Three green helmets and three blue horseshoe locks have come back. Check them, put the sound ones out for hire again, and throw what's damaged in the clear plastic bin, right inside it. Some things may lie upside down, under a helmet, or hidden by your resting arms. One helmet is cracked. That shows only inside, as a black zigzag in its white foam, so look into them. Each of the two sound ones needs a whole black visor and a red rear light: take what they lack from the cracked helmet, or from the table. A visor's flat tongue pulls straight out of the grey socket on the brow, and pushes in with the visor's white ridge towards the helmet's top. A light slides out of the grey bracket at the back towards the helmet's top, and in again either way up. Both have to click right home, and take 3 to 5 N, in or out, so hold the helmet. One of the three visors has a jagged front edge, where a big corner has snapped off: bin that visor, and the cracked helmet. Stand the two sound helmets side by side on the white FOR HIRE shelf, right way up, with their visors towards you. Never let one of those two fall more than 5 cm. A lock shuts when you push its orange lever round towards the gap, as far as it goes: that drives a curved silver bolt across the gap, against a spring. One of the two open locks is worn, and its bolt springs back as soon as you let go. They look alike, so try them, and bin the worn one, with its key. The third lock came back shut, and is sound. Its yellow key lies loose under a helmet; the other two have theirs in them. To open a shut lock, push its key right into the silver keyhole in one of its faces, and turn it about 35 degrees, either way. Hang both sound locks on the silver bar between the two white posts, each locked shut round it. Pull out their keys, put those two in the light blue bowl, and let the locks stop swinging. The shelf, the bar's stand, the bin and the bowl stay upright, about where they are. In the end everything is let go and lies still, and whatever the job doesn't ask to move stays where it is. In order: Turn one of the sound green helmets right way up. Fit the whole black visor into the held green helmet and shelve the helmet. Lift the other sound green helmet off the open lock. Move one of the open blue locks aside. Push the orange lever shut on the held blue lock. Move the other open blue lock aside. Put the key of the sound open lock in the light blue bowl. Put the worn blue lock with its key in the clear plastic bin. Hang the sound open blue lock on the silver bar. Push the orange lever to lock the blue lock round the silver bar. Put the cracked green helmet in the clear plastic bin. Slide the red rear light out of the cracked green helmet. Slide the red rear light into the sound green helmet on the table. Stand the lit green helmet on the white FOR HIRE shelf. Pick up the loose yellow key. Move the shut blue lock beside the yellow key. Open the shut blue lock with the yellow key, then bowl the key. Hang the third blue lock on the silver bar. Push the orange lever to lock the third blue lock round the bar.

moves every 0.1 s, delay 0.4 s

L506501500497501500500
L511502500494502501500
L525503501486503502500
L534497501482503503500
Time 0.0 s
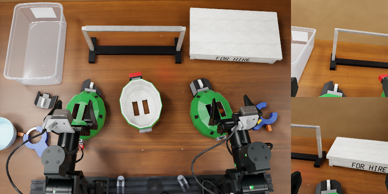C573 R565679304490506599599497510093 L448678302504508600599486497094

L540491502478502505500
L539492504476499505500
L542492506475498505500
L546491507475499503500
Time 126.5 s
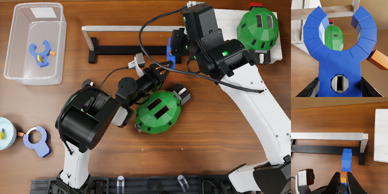C573 R527658344483572567598517506009 L523694338579501562504400496042

L499490501
L499491501
L499493501
L499493500
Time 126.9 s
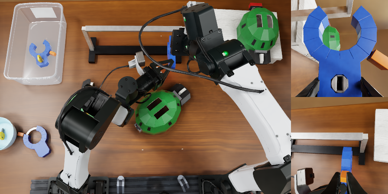C573 R527658344483572567598517506009 L523692339578498562503400494042

L500494500
L500495500
L500497500
hold
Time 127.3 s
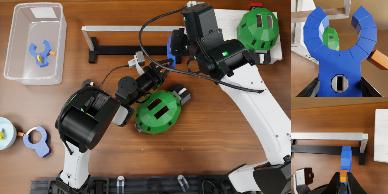C573 R527658344483572567598517506009 L523691339578497562502400493042

hold
hold
hold
hold
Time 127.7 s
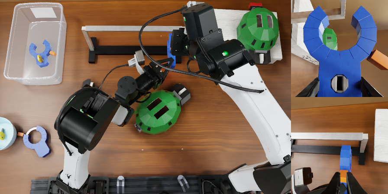C573 R527658344483572567598517506009 L523689339578496563502400492042

L500500501
L500500502
L500499505
L499499509
L499499515
L498501519
R499505502 L498502522
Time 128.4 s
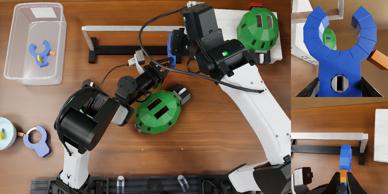C573 R527658344483572567598517506009 L523689339578496563501400492042

R498511503 L499506522
R497524508 L500510522497501502490
R497538510 L499509525
R498546510496500498500 L499509521
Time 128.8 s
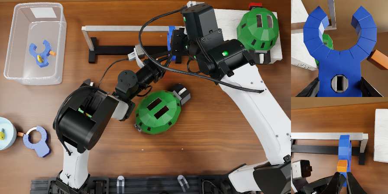C573 R527658344483572567598517506009 L523685345577494564500401490042

R499544509495500498500 L499509517
R501532507497500499500 L499509510
R502523504 L500514505
R503517501497499499500 L501516503499502502490
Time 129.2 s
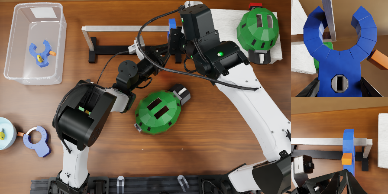C573 R525662348482570570598519507009 L523685351577495564500400492042

R503515499497499499500 L501516502499502502490
R503513498 L501516502498502502490
R503512498 L501516502498502502490
R503511498 L501516501498501503490
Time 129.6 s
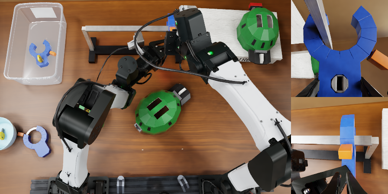C573 R524669351482570569598518507009 L523683354576494565500400491042

R503511498 L500514500
R503510499 L500508499
R503507500 L500505499
R502504500 L499504500
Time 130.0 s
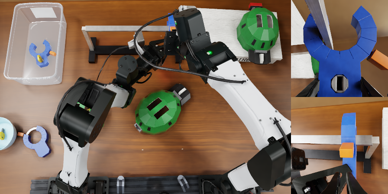C573 R524669351482571568598518507009 L523684355577494564500400491042

L499504500
L499503500
L500503499
L500503499
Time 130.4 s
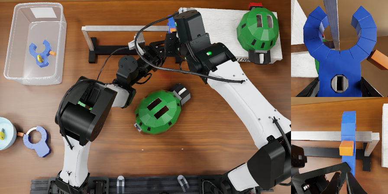C573 R524672351482572567598518507009 L523686355577495563501400491042

L500502500
L500502500
hold
hold
hold
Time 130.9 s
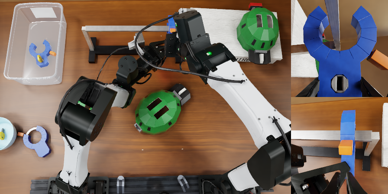C573 R525672350482572567598518507009 L523686355577496564502400491042

R501501502
R501503504
R500508509
R499514512499499500500
R499517514
R499515514498498500500
R499510511
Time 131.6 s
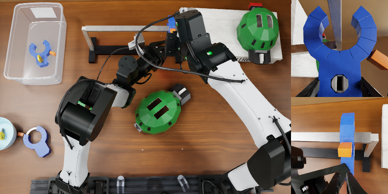C573 R525672351482572568598518507009 L523686355577496564502400492042

R498505510
R497498507
R497496505 L500498499
R497496504 L500497499
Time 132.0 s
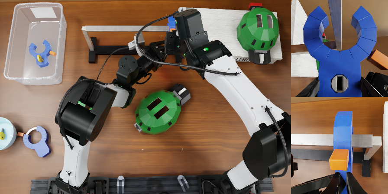C573 R525679355483573566598518506009 L523687355577497564502400492042

R497496504 L500497499
R497494506 L500498499
R497491508 L500498499
R498485512 L500498498
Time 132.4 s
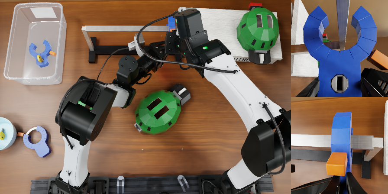C573 R526680357482573565598518507009 L523688355577497564502400493042

R499480515 L501499497501502499490
R499476520503500501500 L502499496
R501475523504501501500 L504502495500503500490
R502478523504501501500 L505503495499503501490
R502480523504501501500 L504503495499503501490
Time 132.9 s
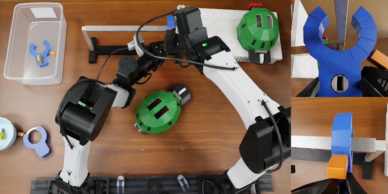C573 R525679358481575564598518508009 L522687355576497565502400492042

R503483525504501500500 L504502495499504501490
R504486526503502500500 L505501494500504501490
R506489527504503499500 L507500493500505500490
R507492527504503499500 L510499491501506500490
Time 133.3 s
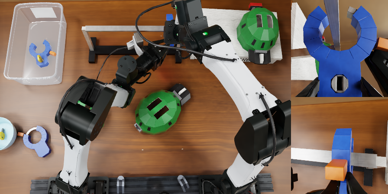C573 R524676363480575563598519509009 L522686356575495566501400491042

R511494529504504498500 L513497488502508501490
R512496532505505498500 L514495488503508501490
R515497533506506498500 L516493486504509502490
R516502527504506497500 L517491485505510501490
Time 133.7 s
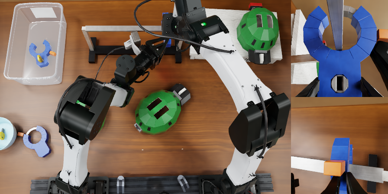C573 R522675367477576561597520511009 L519687358573496568501400492042

R513504518502505497500 L517488485506509501490
R511506515502504496500 L516487486506508501490
R510506511501504496500 L515486487506508501490
R510506510501504496500 L515486488507507501490
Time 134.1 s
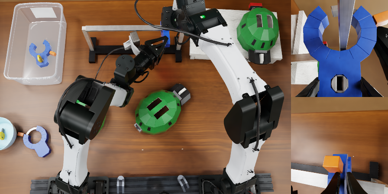C573 R522675374476574563597521512009 L519687358573497568501400494042

R510505508501504497500 L515485488507507501490
R509505508500504497500 L515486488507507500490
R509505507500504497500 L515485488506507500490
R509505507500504497500 L515486488506507500490
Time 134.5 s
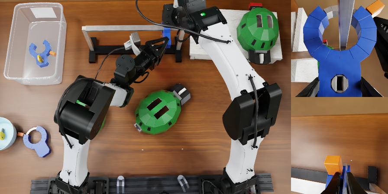C573 R523675376477574564597521511009 L520688357574497567501400494042

R509506505500504497500 L515487488506507500490
R506504503500502498500 L512487490505506500490
R500503500 L507488495505504500490
R500502500 L506489495505504500490
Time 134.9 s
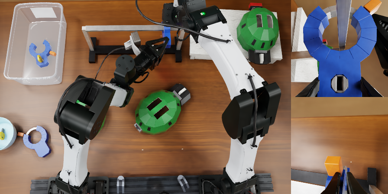C573 R523675377478573564597520510009 L520687357574496567501400493042

R500502500 L506489495504504500490
R500502500 L506489495504504500490
R500502500 L506490495504503500490
R500502500 L506490495504503500490
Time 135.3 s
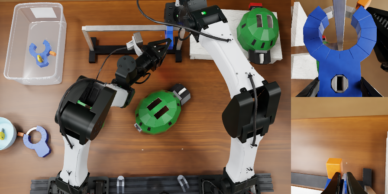C573 R525676378481574565598519508009 L522687356576496565501400492042

R500502500 L505490495504503500490
R500502500 L505490496504503500490
R500503500 L505490496504503500490
R500502500 L505490495504503500490
R500503500 L505490495504503500490
R500502500 L505490495504503500490
R500503500 L505490496504503500490
R500502500 L505490496504503500490
R500502500 L505490495504503500490
R499500500 L505492496503503500490
R499498499 L504494497502503500490
R498492498 L503497498501502500490
R497486497502500501500 L501500499499501500490
R496480494502499501500 L500502501
R497475489503499502500 L499503502497499500490
R497469485503498502500 L498503502497499500490
R497464480503498503500 L498503503497498499490
R496462480504498503500 L497503504497497499490
